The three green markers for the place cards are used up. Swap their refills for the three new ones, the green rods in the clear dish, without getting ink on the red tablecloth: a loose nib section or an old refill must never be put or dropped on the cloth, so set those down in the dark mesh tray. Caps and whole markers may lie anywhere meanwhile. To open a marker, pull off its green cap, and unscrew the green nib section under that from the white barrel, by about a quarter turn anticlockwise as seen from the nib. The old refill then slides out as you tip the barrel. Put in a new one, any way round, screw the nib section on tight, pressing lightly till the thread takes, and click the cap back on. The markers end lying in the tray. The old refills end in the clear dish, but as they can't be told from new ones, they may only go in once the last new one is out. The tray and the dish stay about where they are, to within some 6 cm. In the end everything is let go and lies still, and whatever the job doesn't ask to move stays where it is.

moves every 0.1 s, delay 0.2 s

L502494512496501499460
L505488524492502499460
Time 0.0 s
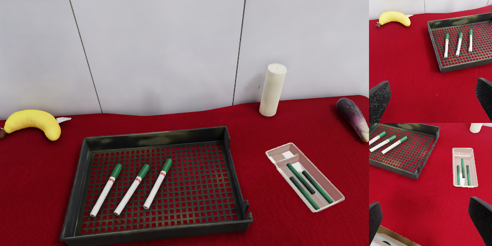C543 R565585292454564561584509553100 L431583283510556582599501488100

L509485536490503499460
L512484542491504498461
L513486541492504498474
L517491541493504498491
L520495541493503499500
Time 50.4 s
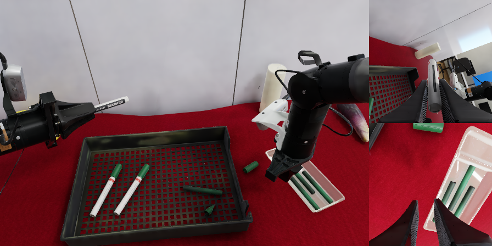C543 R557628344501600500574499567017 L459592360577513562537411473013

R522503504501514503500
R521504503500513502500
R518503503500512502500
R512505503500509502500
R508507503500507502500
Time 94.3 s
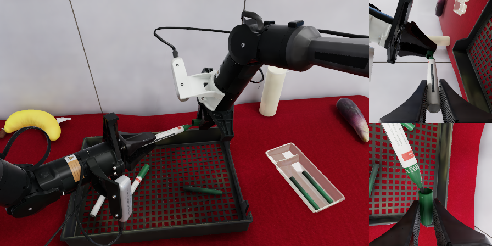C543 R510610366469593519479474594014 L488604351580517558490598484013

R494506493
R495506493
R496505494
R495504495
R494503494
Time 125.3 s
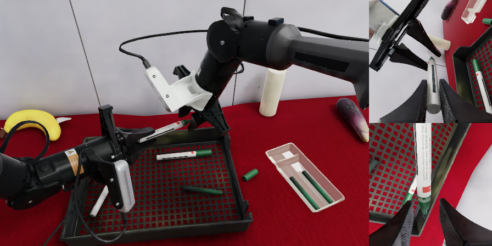C543 R503607365470593520447466578029 L488603353581516557506594465013

R501502498500500500471
R501501498500500500471
R501501498500500500486
R501500499500500500492
R501499500500500500492
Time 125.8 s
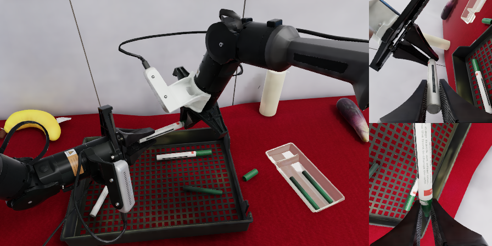C543 R502608365470593520448467579010 L488603353581516557506593465013

R501500500500500499492
L500499500483497487490
L500499500465494473490
L501499500451492463490
L501499500446491459490
L500499500445490458490
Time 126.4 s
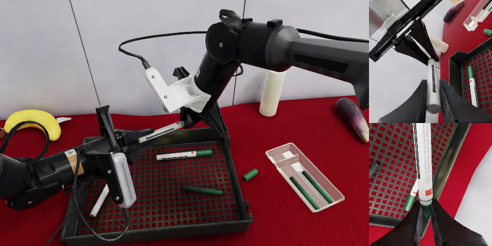C543 R502608365470593520448467579010 L488603353581516557522581446013

L500500500445490458490
R501500500 L500499500446490458490
R502500501 L500499501446490458490
R503500503 L500499501445490458490
R503500503 L500499502445490458490
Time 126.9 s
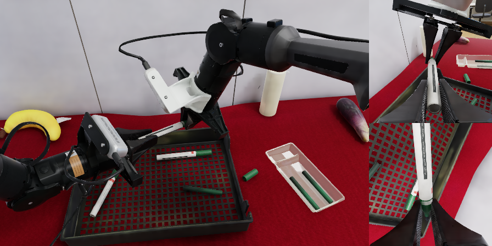C543 R503608365471594520448467579010 L488603353580513558559500419013

R502500503 L499499502445490458490
R502500502 L500499502446490458490
R504500504 L500499502464493472490
R506501506 L499499502482496486490
R508501506 L499499502494498495490
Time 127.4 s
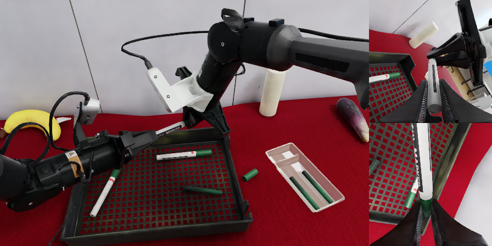C543 R504608365472594520448467579010 L488603353579513560543418462013

R509501507 L499499502
R509502507 L499499502
R509502507 L499499502
R507502505 L499499502
R504502503 L499500502
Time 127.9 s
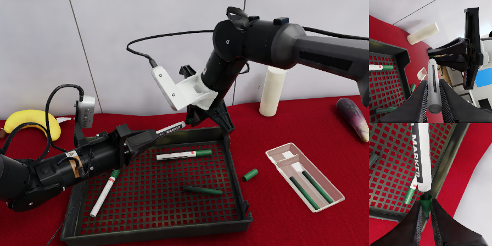C543 R506608367471594520448467579010 L489603353578513561537411472013

R502501502
R502502502
R502502502
R501502501
hold
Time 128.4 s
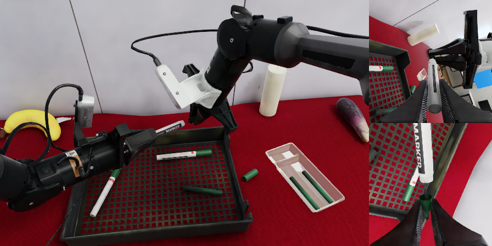C543 R507608368471594520448467579010 L488603353578513561536411472013

hold
R501502501
hold
hold
hold
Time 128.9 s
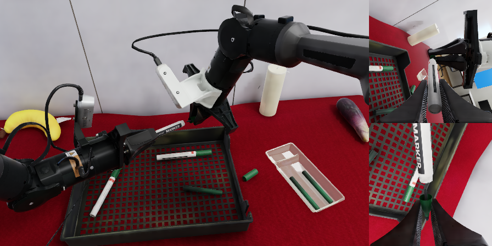C543 R507608368471594520448467579010 L488603353578513561536411472013

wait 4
R503507487498497497492
R506515474496495493492
R506512477496496494492
R505510474497494493492
R506510470498493492492
R508514464497492490492
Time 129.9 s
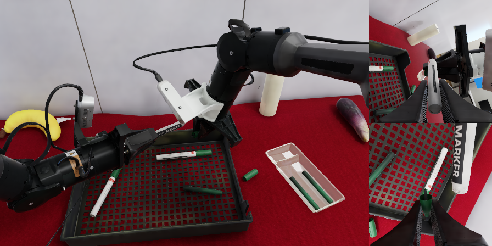C543 R509615361475596513444475579010 L488603353578513561537411472013

R506509474498493493492
R506510475498493493492
R507512472498492492492
R508516466498491490492
R506511475499492492492
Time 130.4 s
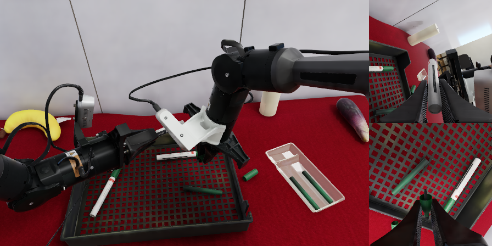C543 R512621350484599505436485575010 L488603353578513561537411472013

R505514478499492492492 L498503499498500504490
R506519479498492492492 L496506497495500507490
R507526474497491490492 L494509496493500510490
R505520481498493492492 L496505496495500507490
R504526489498495493492 L495505495494501509490
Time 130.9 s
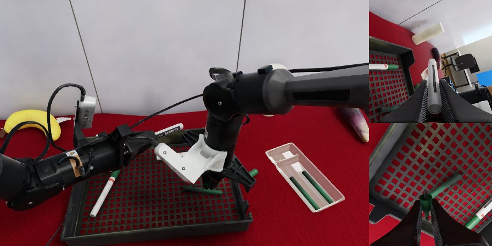C543 R515629337496600499426498567010 L487606353576520561542412477013

R502533496499496494492 L494507495492500511490
R502530498499496495492 L494506495492500510490
R502525498500497496492 L494508494492501511490
R501519499501498498492 L493509493491501513490
R500511500 L495506494493501510490
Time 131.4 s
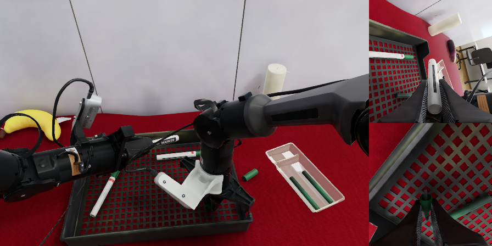C543 R516640334503600496423505564010 L485609351573535558552416484013

R500506500 L496502497497500506490
R501501499500499498515 L498499498
R501500499500499498515 L499497499
R501499499500499498510 L502491501505500495490
R501498499 L504486504509500490490
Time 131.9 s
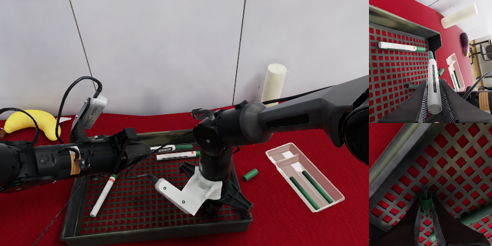C543 R515644335502600497423504563017 L484613350570545555559420490013

R501483499500499499505 L506482505511500486490
R501468500501500500505 L506484506511500484490
R500470500 L503491503507499488490
R498464503503501503500 L502494503506499490490
R498459504504503506500 L501494503506499491490
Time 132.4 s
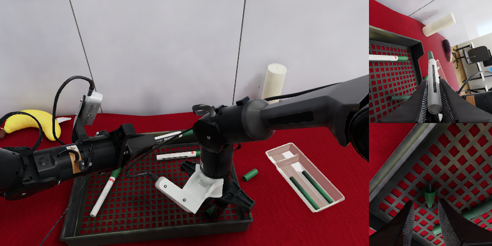C543 R516640334503600496423505563027 L487606352576528558548415479013

R499453505504504508500 L502494503506499490490
R500464503503504506500 L500495501504499493490
R501467508503505506500 L499498500502499496490
R502466515503507507500 L498501499
R501460521504509509500 L498503499
